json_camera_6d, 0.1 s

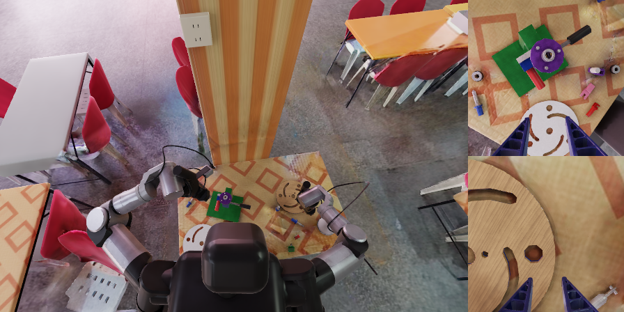R 412 309 1246, 21 38 90, 45 78 -44, 28. L -121 172 964, 38 29 88, 70 52 -48, 35. Camera 1314, -2 -48 -88
{"right": {"position": [0.412, 0.309, 1.246], "rotation": [0.869, -0.495, 0.012, 0.450, 0.780, -0.435], "gripper": 0.028}, "left": {"position": [-0.121, 0.172, 0.964], "rotation": [0.598, -0.801, 0.008, 0.705, 0.521, -0.481], "gripper": 0.035}}

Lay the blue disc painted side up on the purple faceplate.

{"right": {"position": [0.416, 0.315, 1.255], "rotation": [0.874, -0.485, 0.008, 0.440, 0.787, -0.432], "gripper": 0.027}, "left": {"position": [-0.120, 0.173, 0.964], "rotation": [0.598, -0.802, 0.008, 0.705, 0.521, -0.481], "gripper": 0.036}}
